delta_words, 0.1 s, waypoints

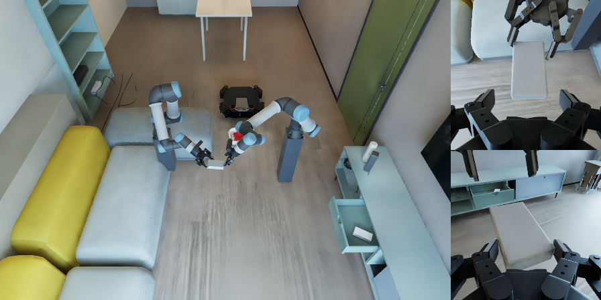R -117 1588 1313, 76 48 -45, -48 -6 -88, 71. L -7 1534 1293, -57 82 7, 12 0 99, 85. Camera 2311, 0 74 67, 100 0 0

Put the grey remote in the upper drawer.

R up 1 away 1 tipaway 0 close 38 L left 9 down 18 away 2 tipaway 0 open 1
